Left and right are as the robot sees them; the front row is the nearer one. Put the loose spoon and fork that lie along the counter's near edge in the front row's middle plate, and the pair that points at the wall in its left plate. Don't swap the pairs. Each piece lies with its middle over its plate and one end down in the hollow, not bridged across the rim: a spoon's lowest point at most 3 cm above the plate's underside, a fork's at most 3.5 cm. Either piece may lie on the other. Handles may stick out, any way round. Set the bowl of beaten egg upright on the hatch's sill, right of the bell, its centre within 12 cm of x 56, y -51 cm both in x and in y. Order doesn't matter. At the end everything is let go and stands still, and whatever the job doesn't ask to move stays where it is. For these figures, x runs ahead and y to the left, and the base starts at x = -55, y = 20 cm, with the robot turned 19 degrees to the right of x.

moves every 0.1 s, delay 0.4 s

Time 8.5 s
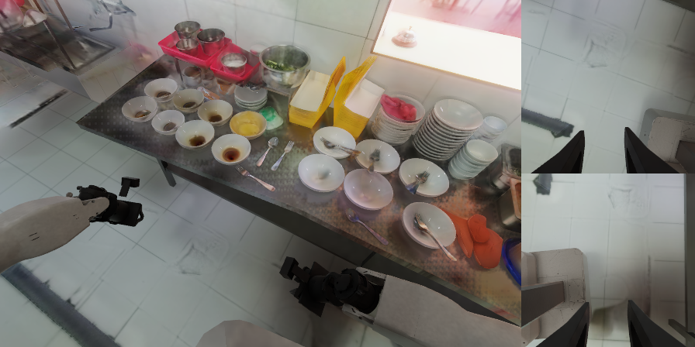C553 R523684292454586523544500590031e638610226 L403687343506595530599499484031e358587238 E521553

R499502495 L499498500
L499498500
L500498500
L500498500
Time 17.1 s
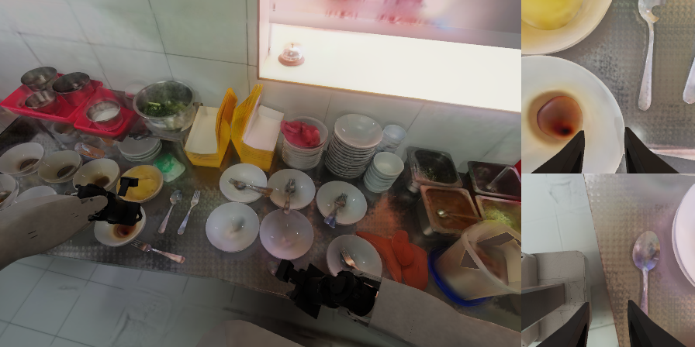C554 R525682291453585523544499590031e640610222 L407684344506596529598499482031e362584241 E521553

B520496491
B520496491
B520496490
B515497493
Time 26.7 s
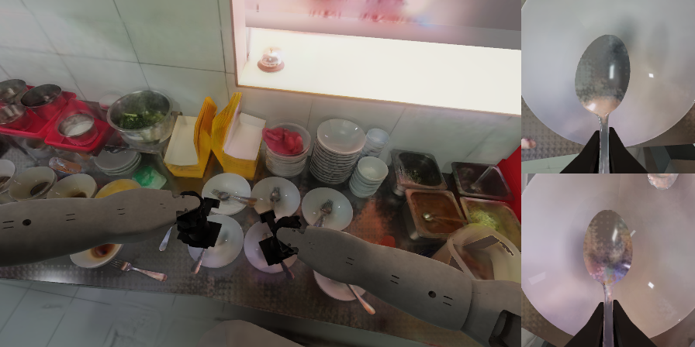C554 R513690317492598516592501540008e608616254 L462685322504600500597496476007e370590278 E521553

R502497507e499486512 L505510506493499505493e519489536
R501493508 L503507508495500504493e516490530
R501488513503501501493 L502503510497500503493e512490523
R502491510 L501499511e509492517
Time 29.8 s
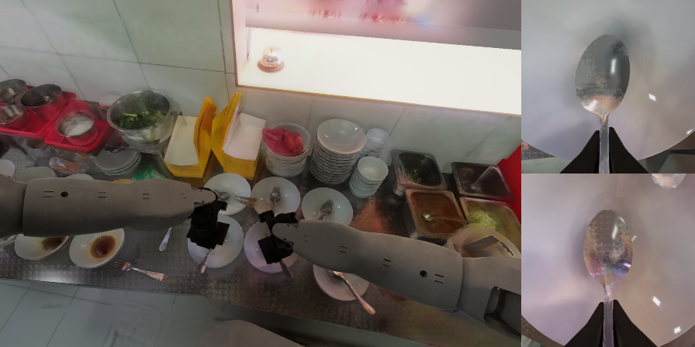C554 R513693319494599512592501539008e607609262 L465692323498599489597499476007e378586293 E521553

R498501499500499500516 L501501499500500500516e502495505
R499500500500499500516 L501498503501500500516
R499500499500500500513 L505494508502499499513
L502497503
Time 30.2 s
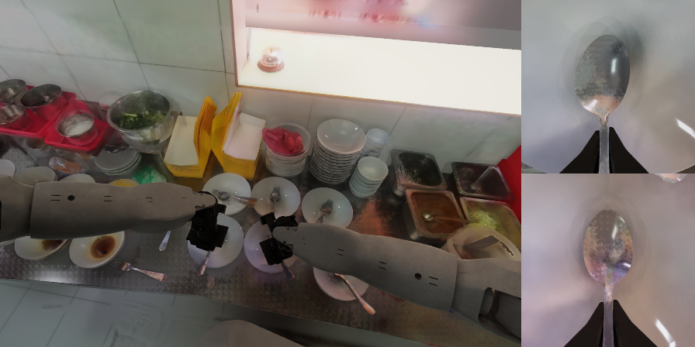C554 R514698319495599512592500540008e606610262 L464697322497599487597500477007e379588293 E521553

hold
L501499499
hold
R500478500503500501500 L501483499502500499500
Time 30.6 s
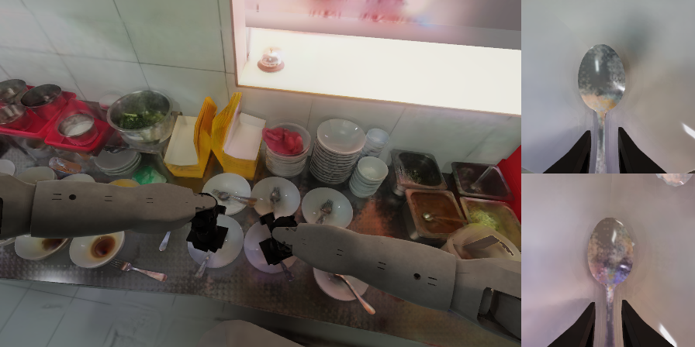C554 R514698319495599512592500540021e606610262 L464697322497599488597500477022e379587294 E521553

R499457500506500503500 L501467500505500499500
R508446497507498504500 L497457502507500498500
R524448499508499503500 L489456509509499499500
R537467495506499501500 L481470510510499499500
R541483490503499501500 L477483509510500499500
R537492488501498501500 L476490508508499499500
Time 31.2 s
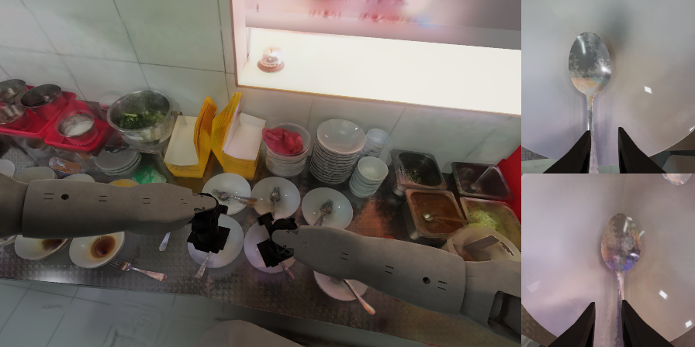C554 R512693317494599515591500541021e608609261 L466693320499599490597499476022e378586293 E521553

R537493487501498500500 L473496506508499499500
R537490487502498500500 L472500507509499499500
R536489489502498500500 L471502507508499500500
R537490489502498500500e528492466 L471502507507499499500
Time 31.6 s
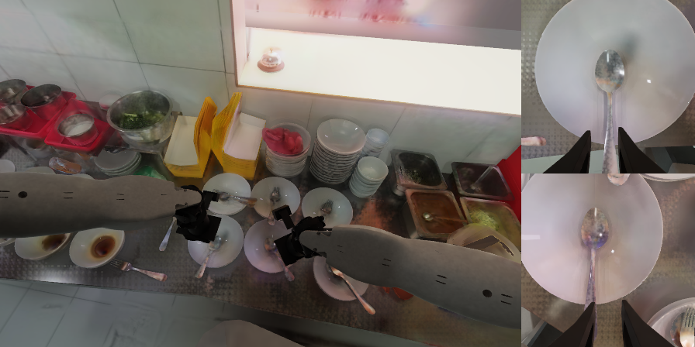C554 R523678315489597523590500543021e623601254 L461680325502600505597499477022e370575289 E521553

R539490489502498500500e527493462 L472501509508499499500
R537493486501498501500 L471500509509499500500
R536496481 L470501508509499500509
R537493485501498500500 L471501508508499499509
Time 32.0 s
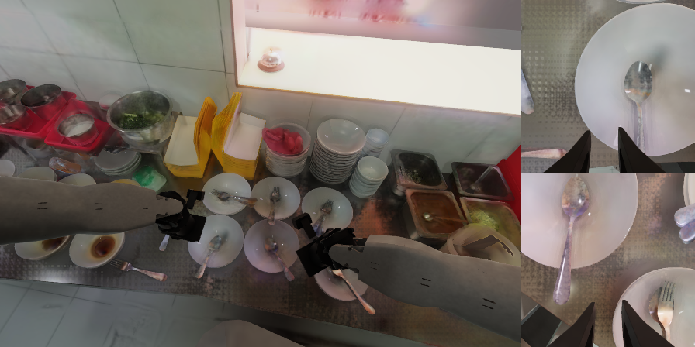C554 R536675309487596525588500547021e634596244 L452680329505598517597499477022e365569283 E521553

R536490488502498500500e520489462 L471501508508498499506
R537489489502498500500e519489460 L470501509508498499500
R537492486501499500500 L471502508508499499500
R533497480499498501500 L472501508508499500500
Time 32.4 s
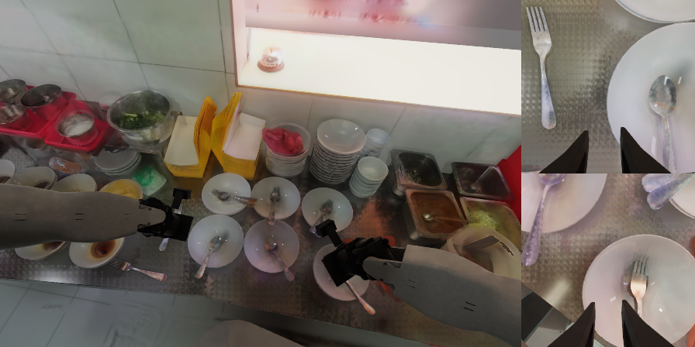C554 R549674303485596525587501549021e644593231 L443681333508595529597499477027e361564279 E521553

R522495490 L480500505505499500500
R520492497e506494479 L485499503504500500500
R517491499502499500500e505496480 L487499504504500499500
R514495493 L485499504504499500500
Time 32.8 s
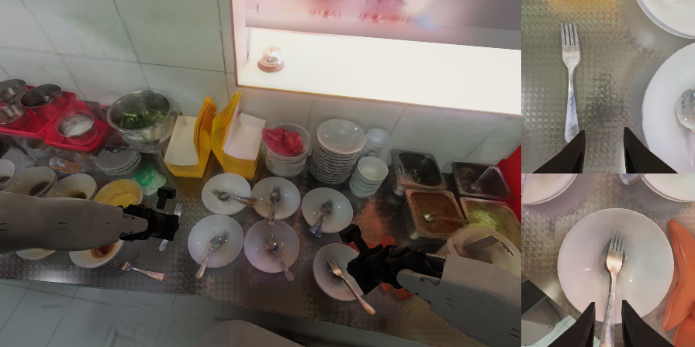C554 R561671299483595527585500553021e650588218 L434682336510591540598499479030e359560275 E521553

R514501487 L485500503503499501500
R512498494500500499500 L489499503503500500500
R509495497501499500500 L491499503
R508495498 L491499502502499500500
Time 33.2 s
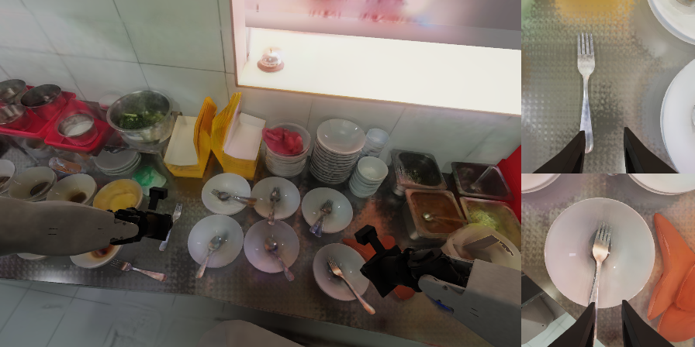C554 R569668298482594529584499554022e653585211 L429683338511588546598499479030e358558273 E521553

R508494498e502498488 L491498502
R509494499e502498487 L492498501502500500500
R507497496501500500500 L492498501
R503501493 L493498501
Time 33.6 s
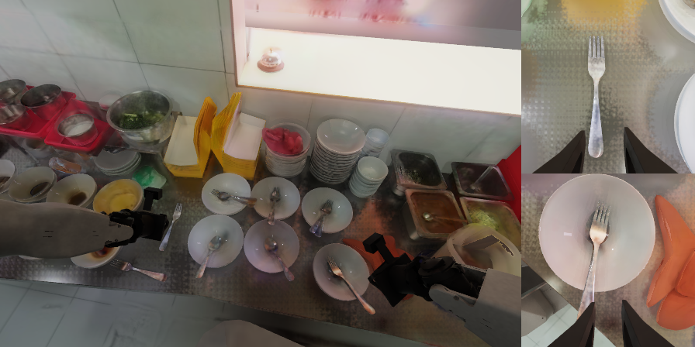C554 R572670294482594528584500555022e655584206 L426683340511587549598499479030e357557273 E521553

R501499496 L495498501
R500497500 L497498501
R500497500 L497498500
R499497500 L497498500
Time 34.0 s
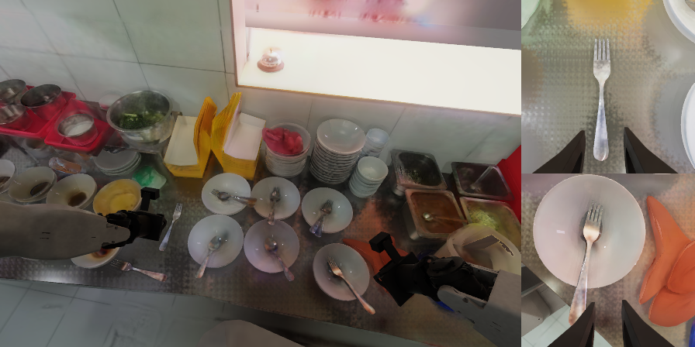C554 R575668294482594529584499555022e655583203 L424684340512586550598499479030e357556272 E521553

R499497500 L498498500
R499498501 L498498500
R500498501 L498498500
R500498500 L499498500
R501498500 L500498501
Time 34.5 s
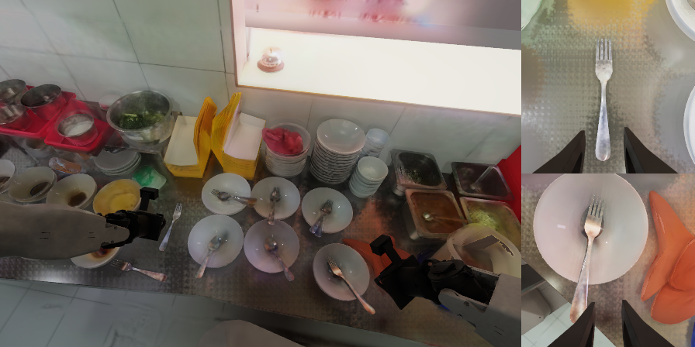C554 R576669293482594529584499555022e655583202 L424684340512586550598499479030e357556272 E521553

hold
hold
hold
hold
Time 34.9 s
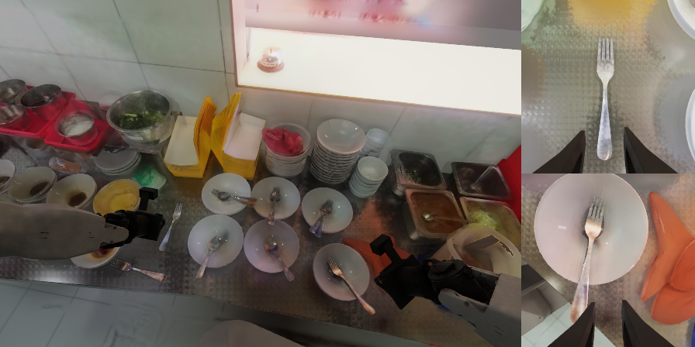C554 R575668293482594529583499555022e655583202 L423684340511586550598499479030e357557272 E521553

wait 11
L500511508
L501523517
L503523516
L510524512500501499500
L508525511
L502525512
L504515505
L505512501
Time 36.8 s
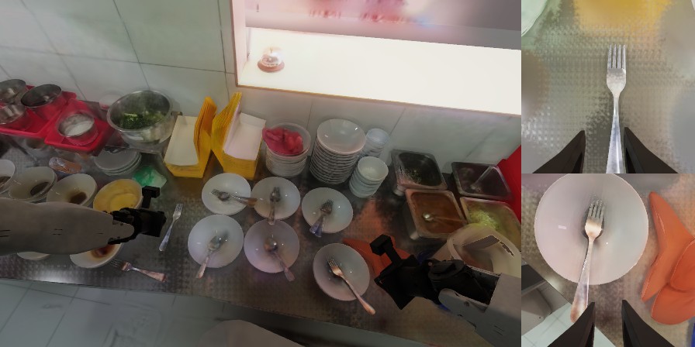C554 R575668293482594529583499555022e655583202 L422691346511585551598500480030e359562275 E521553

L503512501
L499514501
L503512500
L504509500
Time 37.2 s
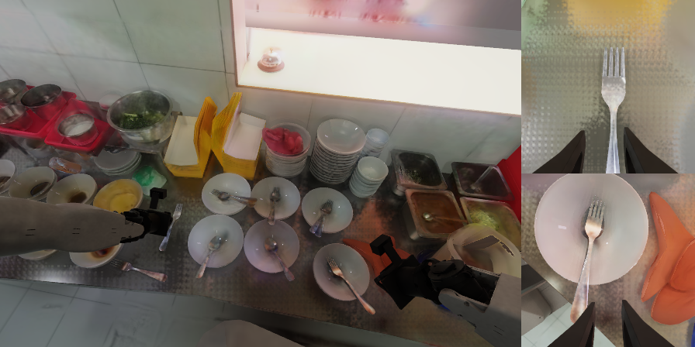C554 R575668293482594529583499555022e655583202 L424698349511585551598500479030e362569279 E521553

L503507501
L502507500
L502507500
L503507499
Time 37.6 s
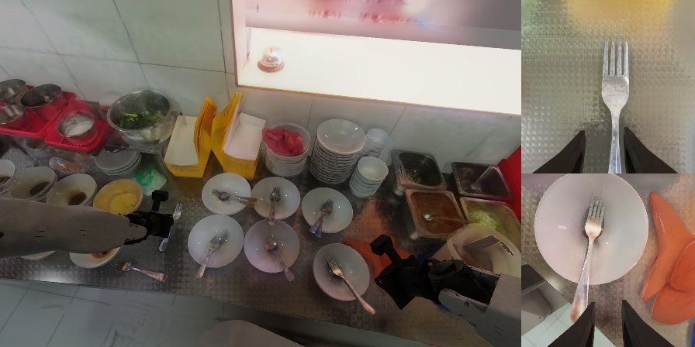C554 R575668293482594529583499555022e655583202 L423703350510585551598500480030e364572280 E521553

L503504499
L502501499
hold
hold
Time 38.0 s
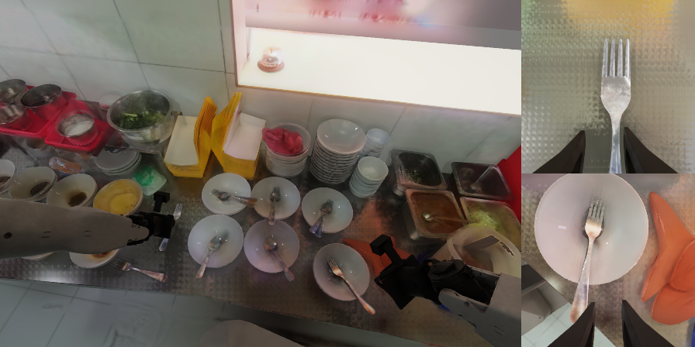C554 R575668293482594529583499555022e655583202 L423706351510585551598500480030e365574281 E521553

hold
L501501499
L501502499
L501502499500501500469
L502501499500501500470
L504501498500501499483
L505500497500501498492
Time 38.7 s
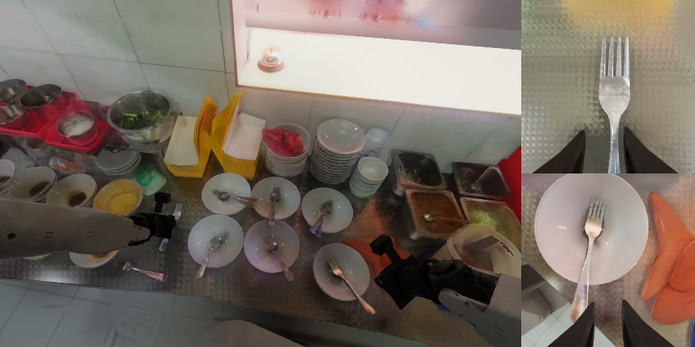C554 R575668293482594529583499555022e655583202 L424707351511585551598500480030e365575281 E521553

L505501497499500499492
L505501497499500499492
L504477497
L504453497
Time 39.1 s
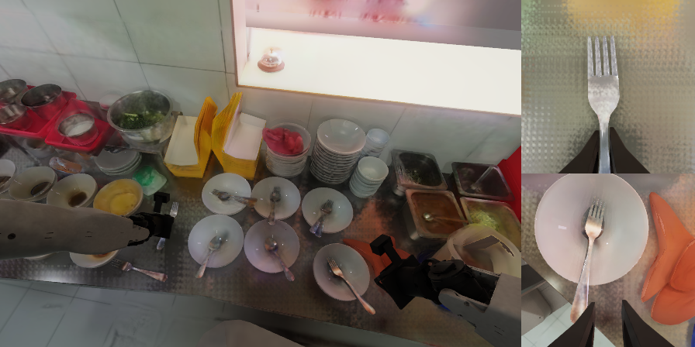C554 R575668293482594529583499555022e655583202 L423707352510585552598501479008e365575281 E521553

L502437497500501500492
L492430507502501502492
L503449498499506503492
L518467486496512503492
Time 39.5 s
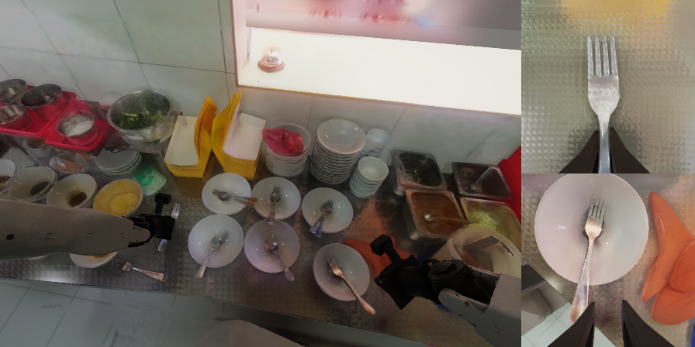C554 R575668293482594529583499555022e655583202 L426705348512586550598499478008e364573280 E521553

L520482486496511502492
L525490483496512501492
L526495482496515503492
L520496488497511503492
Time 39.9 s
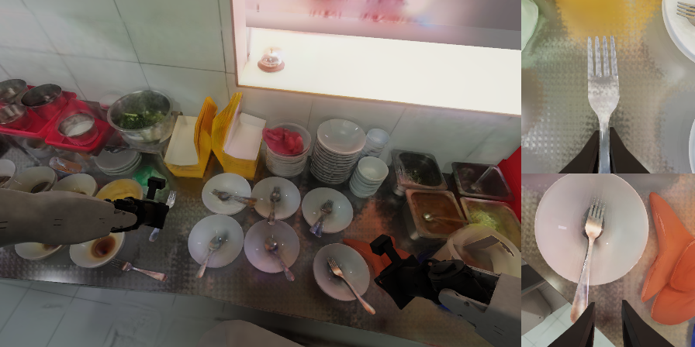C554 R575668293482594529583499555022e655583202 L427683348513587548596501472008e359560275 E521553

L524496487496511502492
L529496484495514503492
L524496488497512502492
L526496487497512501492
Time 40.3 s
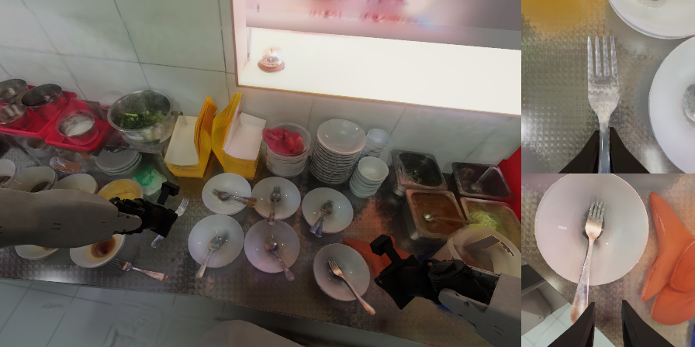C554 R575668293482594529583499555022e655583202 L436681340518590540589502455008e359559275 E521553

L527497484496514502492
L522496488496511502492
L524498489496510502492
L520500490496510503492
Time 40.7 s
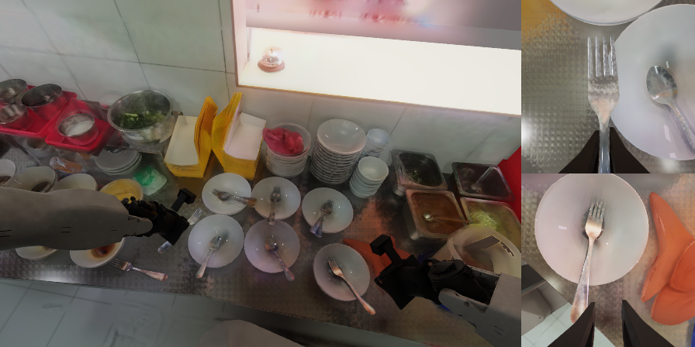C554 R575668293482594529583499555022e655583202 L445681334521593531580502440008e360562277 E521553

L520501490496510503492
L516499493497506502492
L509503497497503503492e505512503
L504506499497502504492e506513503
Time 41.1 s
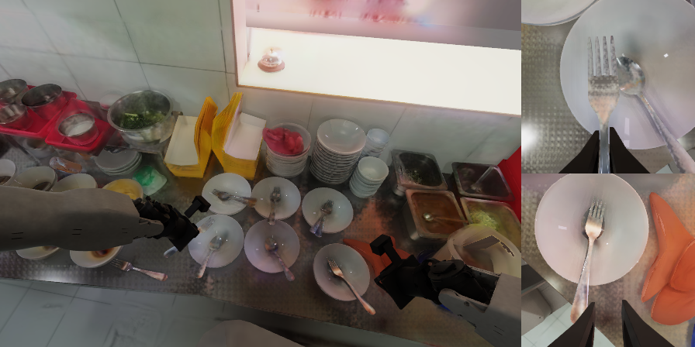C554 R575668293482594529583499555022e655583202 L453682328521595521569501428008e362565279 E521553

L501511497496501505492
L499515491495501505492
L501510494496501503492
L502505500497501503493
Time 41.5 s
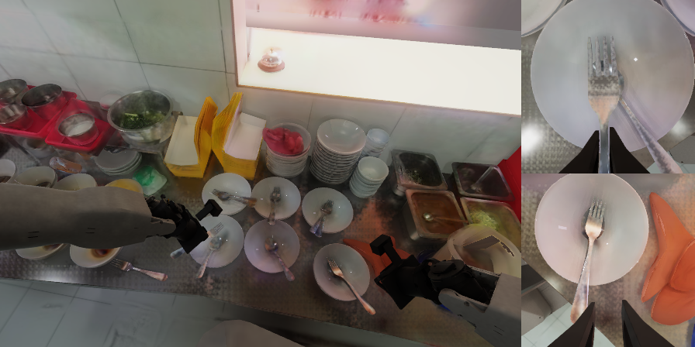C554 R575668293482594529583499555022e655583202 L459681327520597516563500423008e364570282 E521553

L501504502498500503492
L503503502498500502492
L502500502
L500498503
